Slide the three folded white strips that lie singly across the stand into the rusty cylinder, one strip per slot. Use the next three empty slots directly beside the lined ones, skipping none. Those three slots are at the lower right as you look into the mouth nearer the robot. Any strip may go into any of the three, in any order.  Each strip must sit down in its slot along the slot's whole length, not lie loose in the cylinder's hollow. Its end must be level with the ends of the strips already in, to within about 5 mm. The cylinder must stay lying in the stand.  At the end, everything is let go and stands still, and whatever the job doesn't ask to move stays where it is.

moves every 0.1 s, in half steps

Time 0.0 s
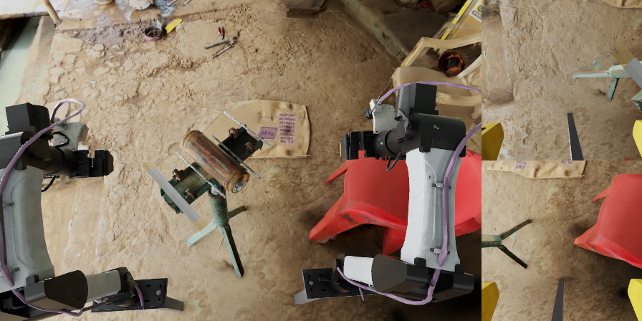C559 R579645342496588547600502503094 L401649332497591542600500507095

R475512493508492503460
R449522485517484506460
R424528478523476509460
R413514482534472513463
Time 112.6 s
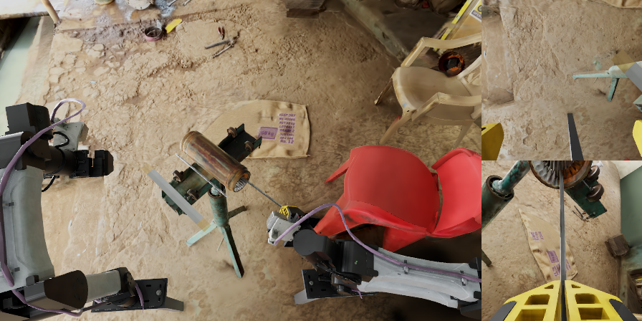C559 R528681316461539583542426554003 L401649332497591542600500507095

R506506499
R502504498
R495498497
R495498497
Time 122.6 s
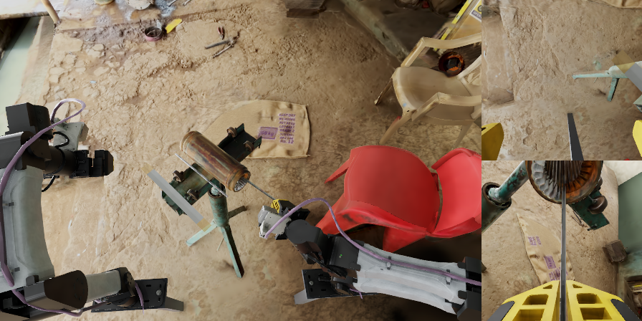C559 R522682321458536583540425553004 L401649332497591542600500507095

R496490501
R498496500
hold
hold
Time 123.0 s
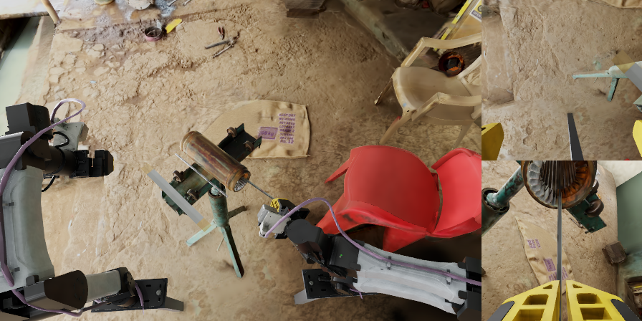C559 R521680321457534584541425552004 L401649332497591542600500507095

hold
hold
R502502500500500500516
R502502500500500500516
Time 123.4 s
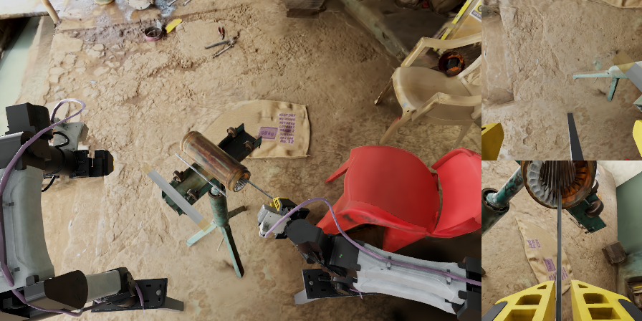C559 R521680321457534584541425552015 L401649332497591542600500507095

R502502500500500498509
R500504498
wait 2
R504504501500496502500
R507508505503494504500
R509516505505490505500
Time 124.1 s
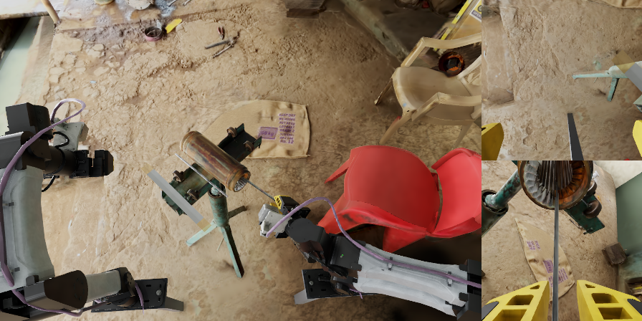C559 R522680322456533584542425551020 L401649332497591542600500507095

R508522503505486505500
R504524501505484503500
R498520500505482505500
R496518501507482505500
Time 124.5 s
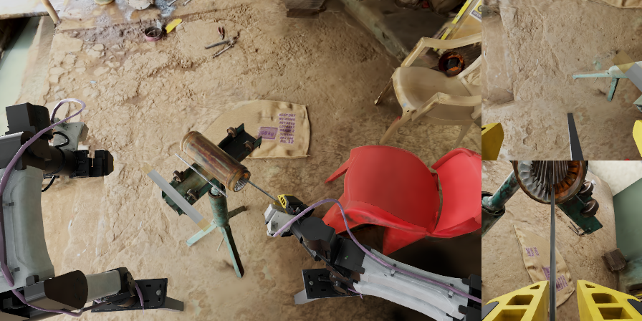C559 R524681323453529583544426551020 L401649332497591542600500507095

R498520498507482505500
R495514497505484503500
R491508493503486504500
R489506493502490502500
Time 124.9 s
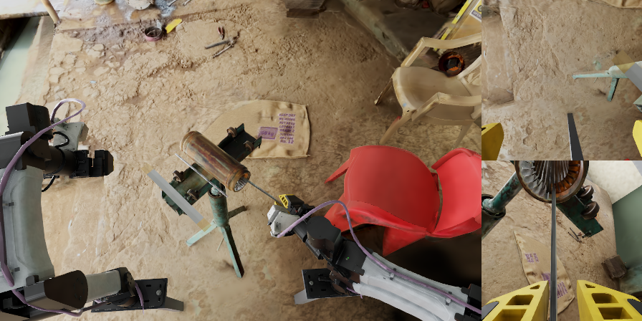C559 R525682324448526582543425551020 L401649332497591542600500507095

R491510493500492500500
R495512495
R497514494
R497514496
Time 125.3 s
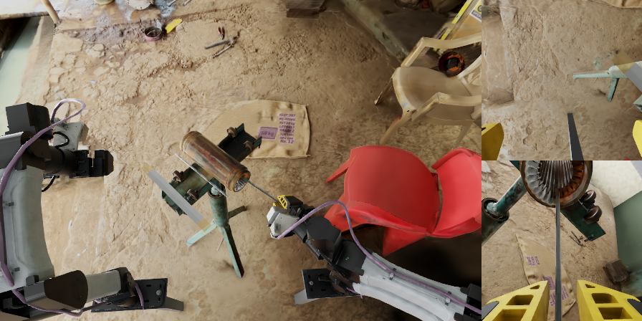C559 R524683323446525580542425552020 L401649332497591542600500507095

R500508498
hold
hold
hold
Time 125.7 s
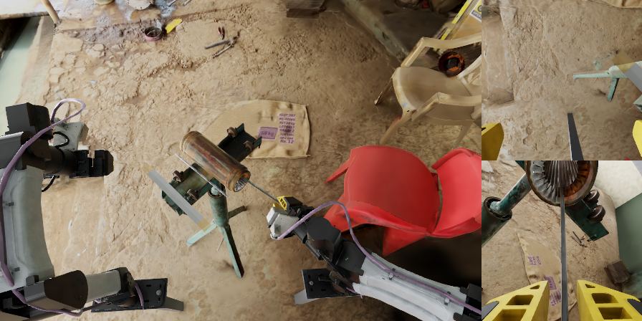C559 R524684323445526580541425552020 L401649332497591542600500507095

R502500502500500500486
R500500500500500500486
R500500500500500500495
hold
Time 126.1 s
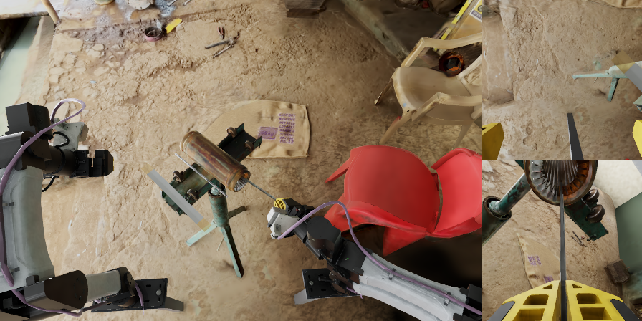C559 R524684323446526580541425552004 L401649332497591542600500507095

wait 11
R500500500500502498500
R500498498498504498500
R498496498497506496500
R498496498495508497500
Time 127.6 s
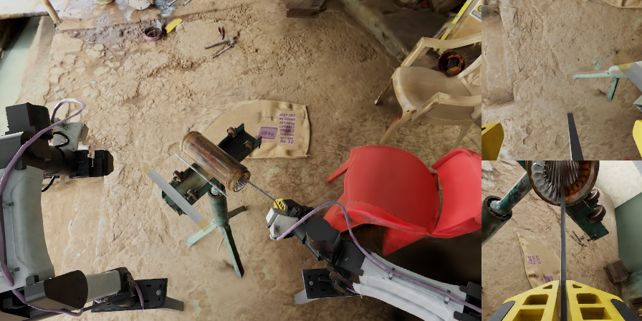C559 R524684323446526580541425552004 L401649332497591542600500507095

R498492500495508495500
R498490498494508497500
R497488496494508497500
R495488497494508497500
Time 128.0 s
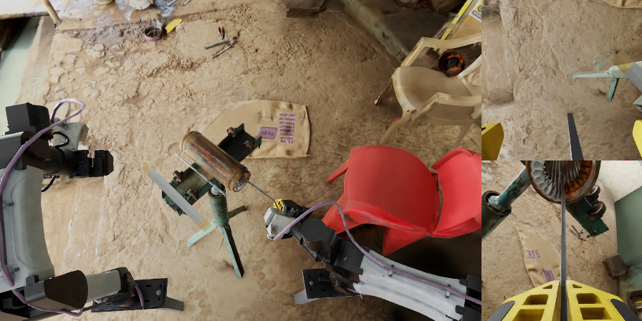C559 R524683323450529582540425552004 L401649332497591542600500507095

R495486497494508497500
R495486497494508497500
R495486495494508499500
R495486495494508499500
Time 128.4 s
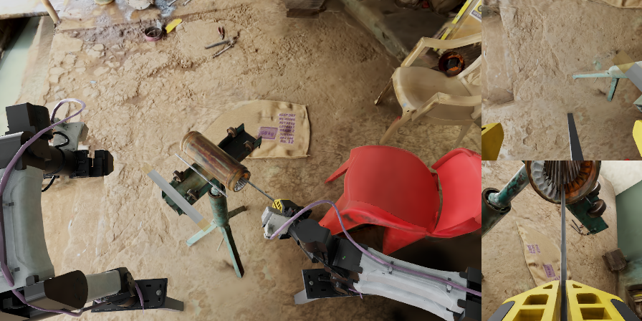C559 R523683322453532583540425552004 L401649332497591542600500507095

R495486495496508499500
R495486497495508497500
R497488496496506499500
R498490498
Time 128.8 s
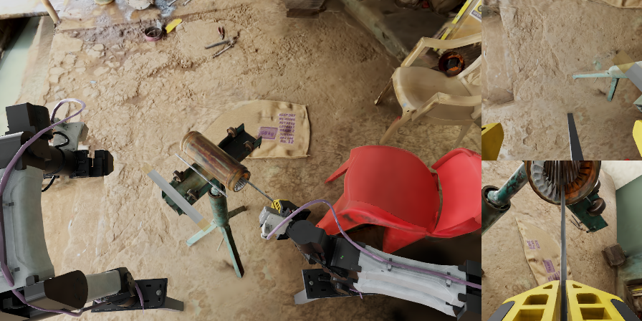C559 R522682321456534583540425552004 L401649332497591542600500507095

R500492500
R500492500
R500492500
R500492500
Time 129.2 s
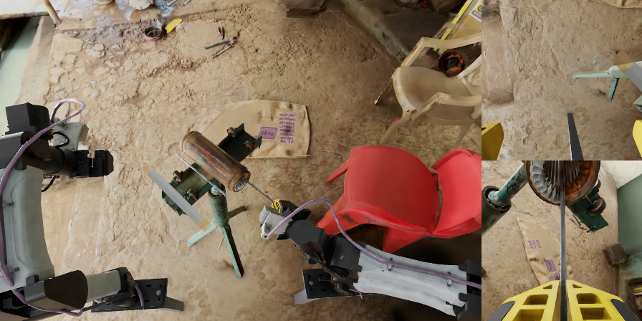C559 R522681321456534583541425552004 L401649332497591542600500507095

R500494500
hold
hold
hold
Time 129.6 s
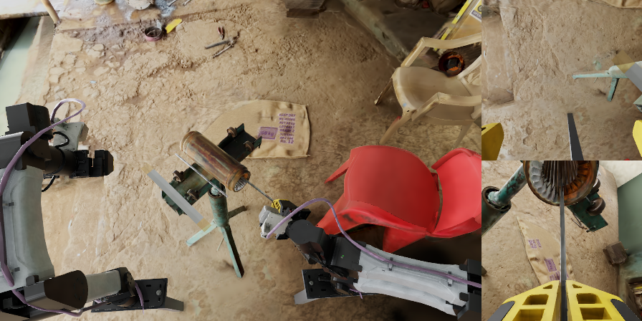C559 R522681321457535583541425552004 L401649332497591542600500507095

R501500504
R503500504
R503502506
R503504506
R499504506
R495504509
R493504509
R491500509500498500500
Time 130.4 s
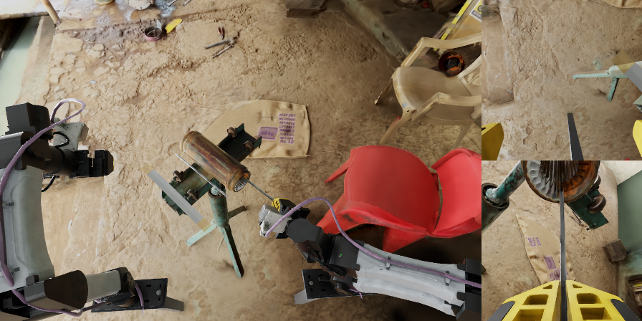C559 R522682322458535584541425552004 L401649332497591542600500507095

R489498508
R489498508
R487496508
R487494508
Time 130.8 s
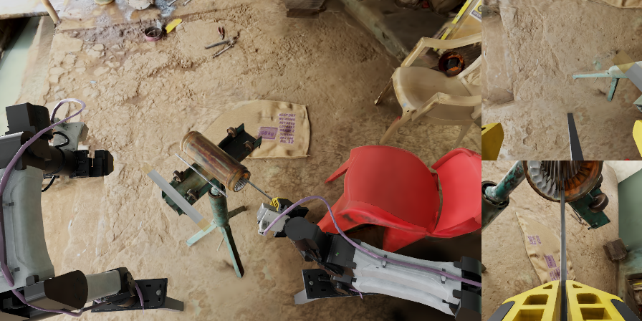C559 R522683323459536584541425553004 L401649332497591542600500507095

R487492508
R485492508
R485492508
R485492510
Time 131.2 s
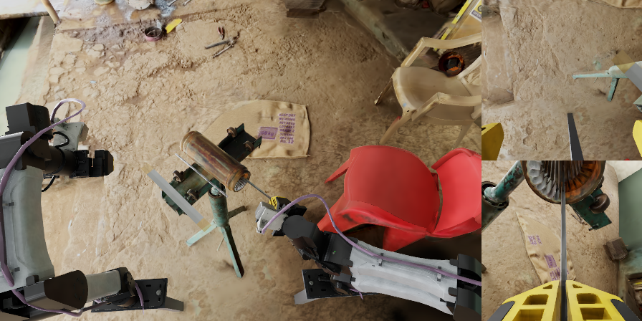C559 R521683324459537584541425553004 L401649332497591542600500507095

R485490510
R485492508
R485492506502496502500
R485492506
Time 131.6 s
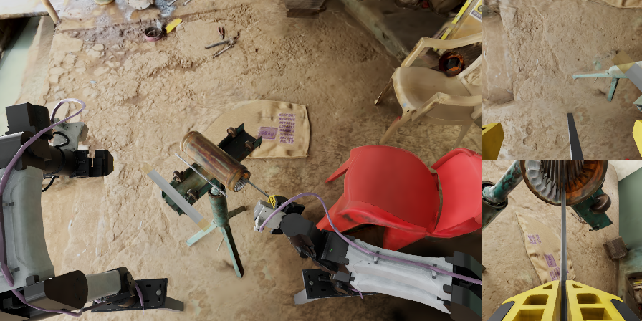C559 R520683325460537584541425552004 L401649332497591542600500507095

R483492508
R483492508503494504500
R483492508503494504500
R500500500500500500500
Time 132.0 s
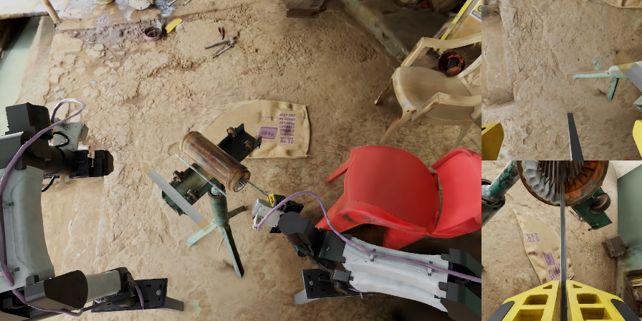C559 R519684326462538584541425552004 L401649332497591542600500507095

R500500500
hold
hold
R500500500500500500496
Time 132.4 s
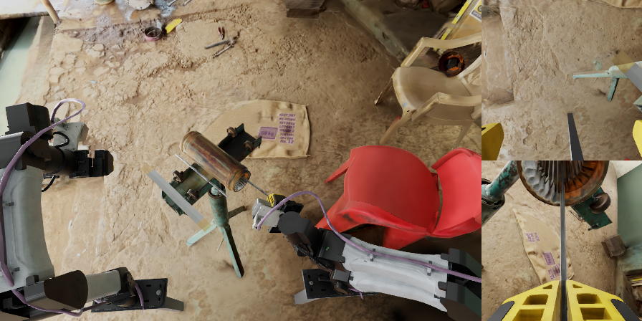C559 R519684326462538585541425552004 L401649332497591542600500507095

hold
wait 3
R500500500498500498506
R500500498496500499500
R500498498494502497500
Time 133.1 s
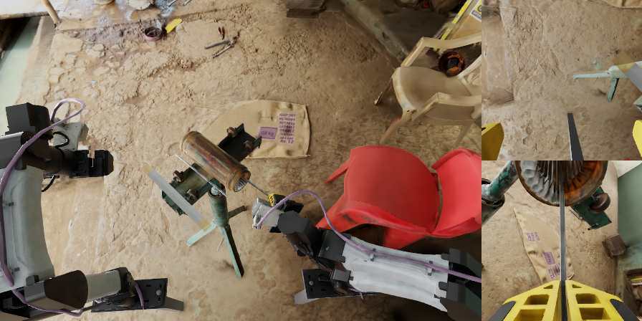C559 R519683327462538585541425552003 L401649332497591542600500507095

R502500498494502497500
R502500498494504497500
R499502496495504497500
R499502496495504497500
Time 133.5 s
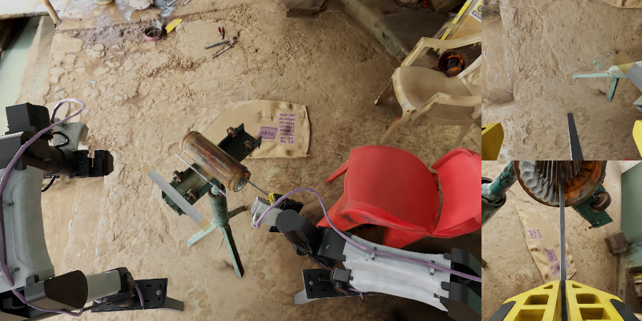C559 R519682326464541584541426554003 L401649332497591542600500507095

R501502496497506494500
R501502496497506494500
R502502498497506494500
R502502498497506494500
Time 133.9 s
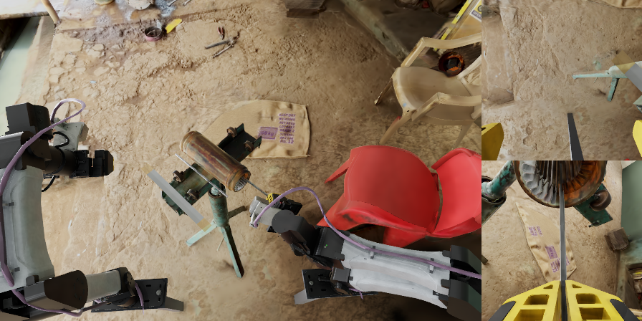C559 R519682326466542584541426554003 L401649332497591542600500507095

R502502498497504494500
R502502498497504496500
R504504497
R504504499
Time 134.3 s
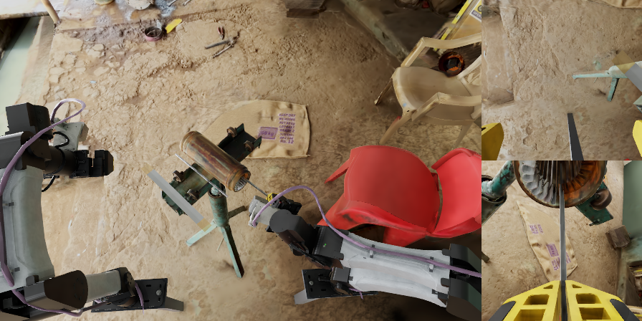C559 R518682326467544584541427554003 L401649332497591542600500507095

R504504499
R504504499
R504504499
hold
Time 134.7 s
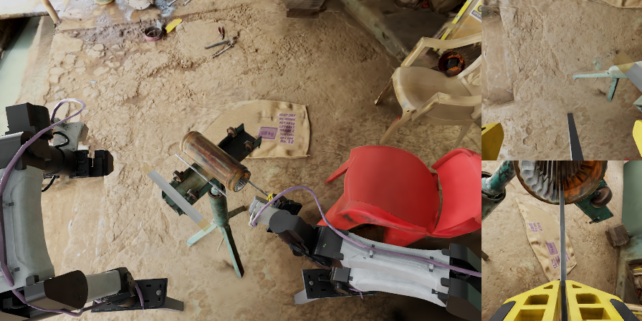C559 R519682326468544584541426554003 L401649332497591542600500507095

hold
hold
R500500500500500498508
hold
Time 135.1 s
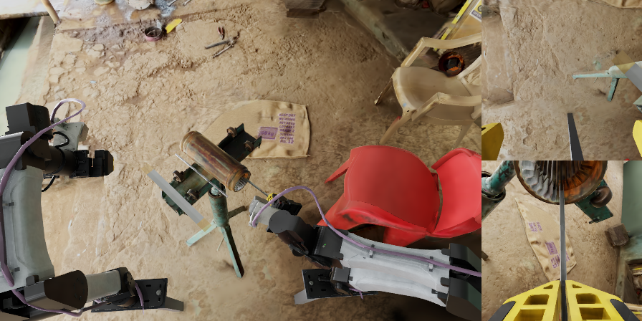C559 R519682326468544584541426554003 L401649332497591542600500507095

hold
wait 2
R498500500
R496500501
R494498501500502498500
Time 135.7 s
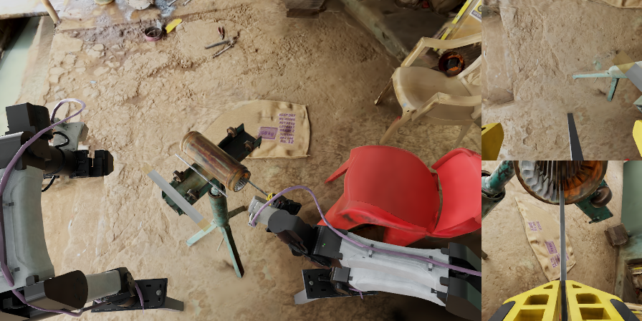C559 R519682326469544584540426554004 L401649332497591542600500507095

R494496499
R492498501
R492498503
R492500503
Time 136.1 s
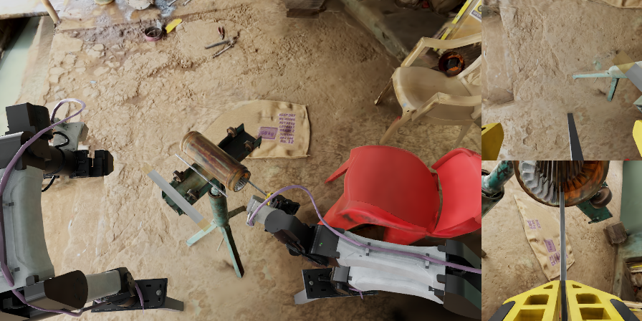C559 R518682326471545585540425553004 L401649332497591542600500507095

R493500505
R491500505
R491498505498500502500
R489498508
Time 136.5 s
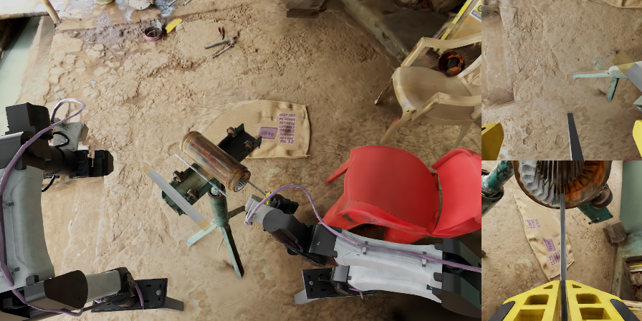C559 R517682326471545585539425553004 L401649332497591542600500507095

R489498508
R489498508
R489500506
R489500508
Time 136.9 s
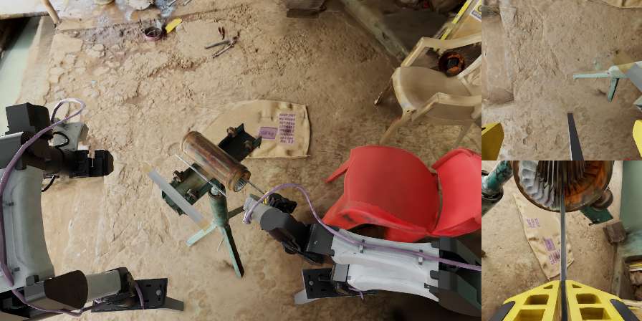C559 R516682327472545585539425553004 L401649332497591542600500507095

R487498508
R487498508
R487498508
R487498508
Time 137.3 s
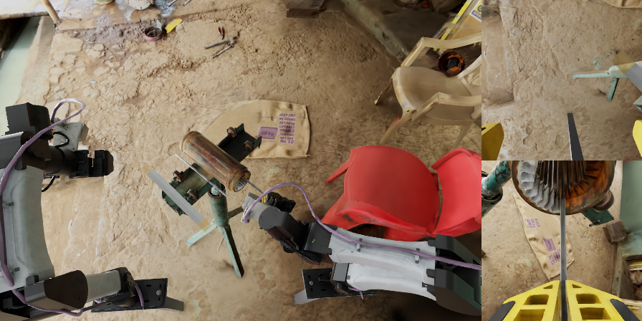C559 R516682328472545585540425553004 L401649332497591542600500507095

R487498508
R485498508
R485496508
R485496508
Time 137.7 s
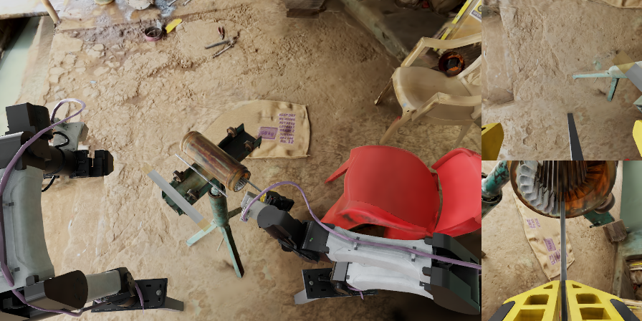C559 R515682329473545585540425553004 L401649332497591542600500507095

R485496508
R485496508
R485496508
R485496508
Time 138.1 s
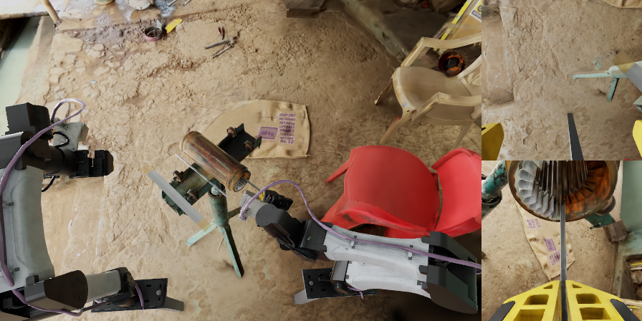C559 R514682329473546585540425553004 L401649332497591542600500507095

R485496508
R487496508
R489496506
R488496504
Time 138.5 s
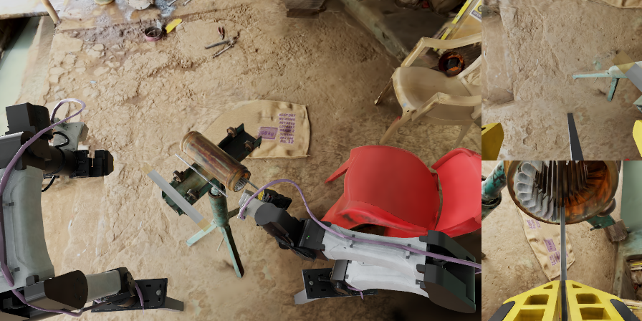C559 R513682330473546585540425553004 L401649332497591542600500507095

R488496504
R488496504
R490496503
R492494501
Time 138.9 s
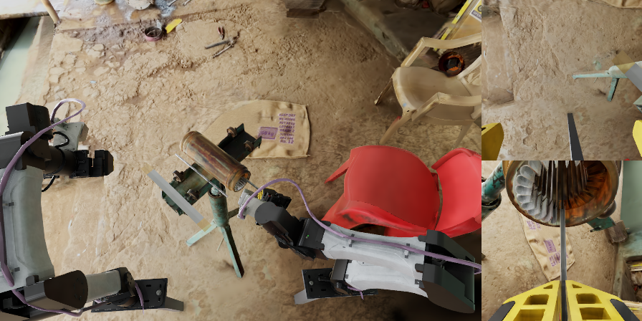C559 R513682331472545585540425553004 L401649332497591542600500507095

R494496501
R496496499
R498496498
R498498498
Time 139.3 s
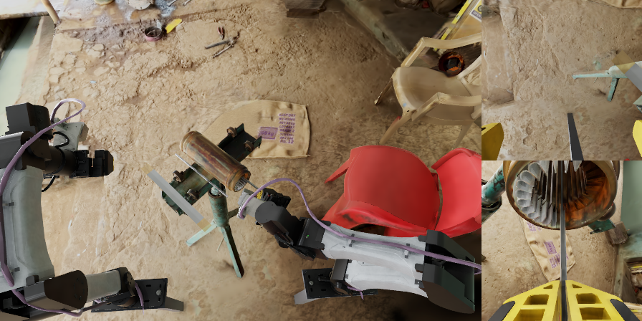C559 R512682331471545584540426553004 L401649332497591542600500507095

hold
R498500500500500500509
R498500502
R499502504
R497502505
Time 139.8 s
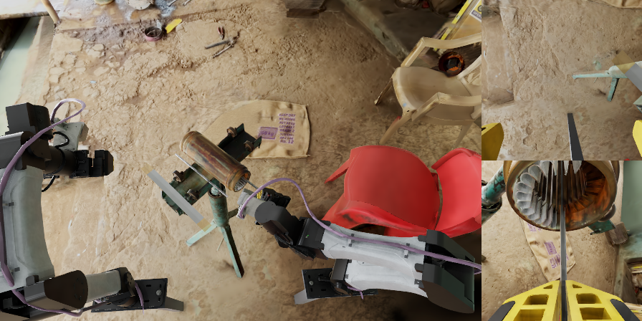C559 R512682331471545584540426554004 L401649332497591542600500507095

R495502507
R495502507
R495502507
R497502506
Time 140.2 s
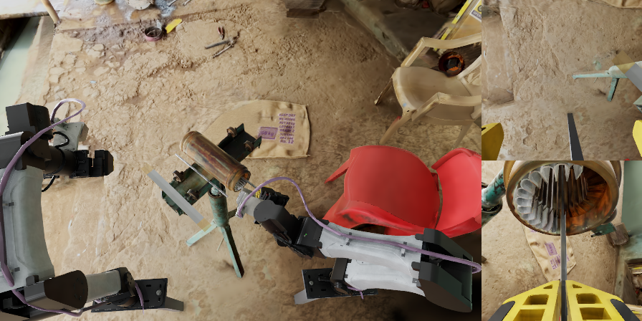C559 R511682331470545584540426554004 L401649332497591542600500507095

R495502509
R495502509
R495502509
R495502507
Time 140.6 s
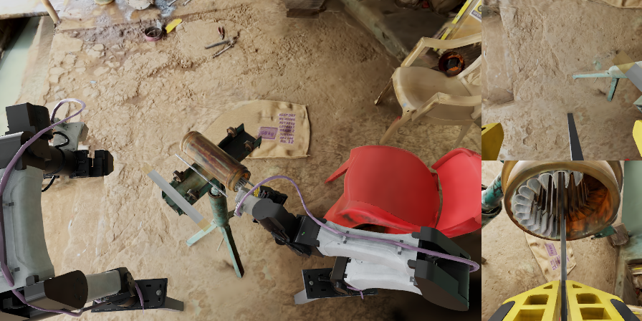C559 R510682332470545584540426554004 L401649332497591542600500507095

R495502507
R495502509
R495502509
R495502509
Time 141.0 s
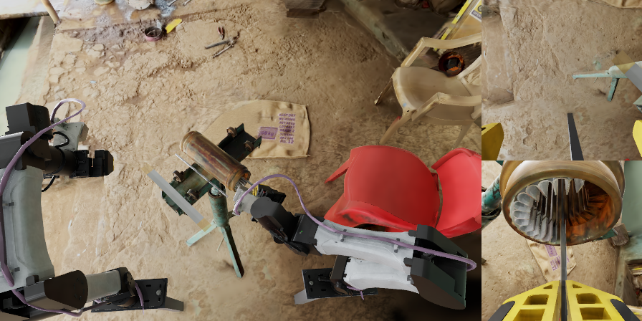C559 R509682333470545584540426554004 L401649332497591542600500507095

R495504507
R497502508
R497502508
R495502509
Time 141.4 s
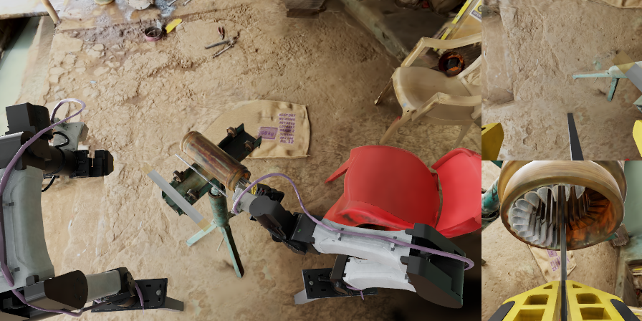C559 R509682334470545584540426554004 L401649332497591542600500507095

R495504509
R495504509
R497504506
R497504506
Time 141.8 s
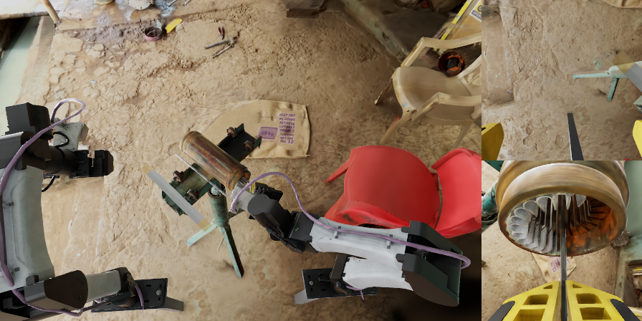C559 R507682335470545584540426554004 L401649332497591542600500507095

R497504506
R495502509
R495504509
R495504509
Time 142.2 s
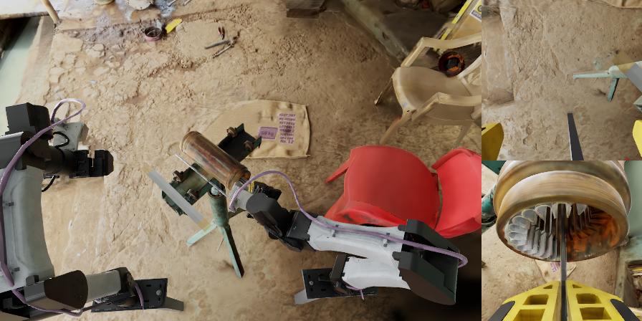C559 R506683336470545584540426554004 L401649332497591542600500507095

R495504509
R497504508
R497504506
R497504506
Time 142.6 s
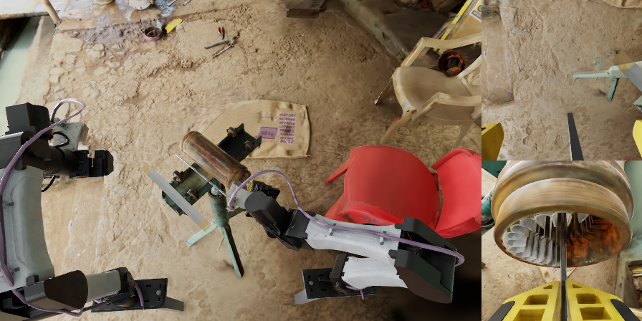C559 R506683337470545584540426554004 L401649332497591542600500507095

R497502506
R499504506
R501504504
R501504504
